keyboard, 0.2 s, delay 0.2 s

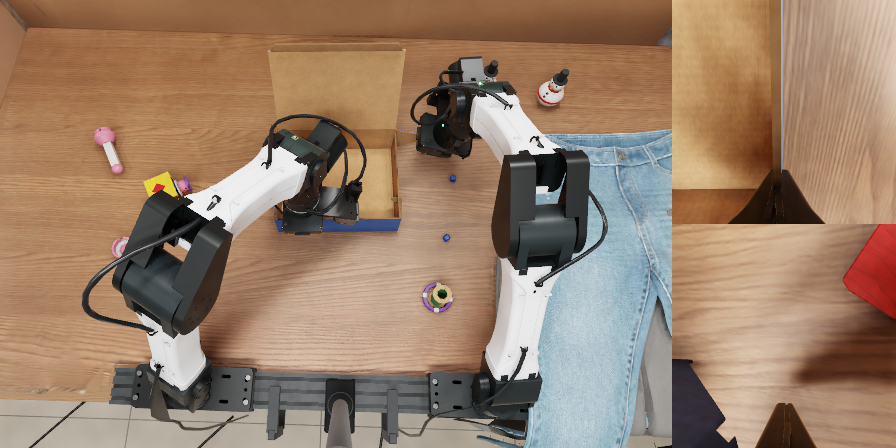R 178 881 470, -28 95 16, 95 30 -8, 0. L -59 851 306, -1 100 -2, 1 -2 -100, 2. Camera 910, 0 94 33, 100 0 0

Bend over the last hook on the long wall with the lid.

R> a4 w1 e4 L> d1 x2
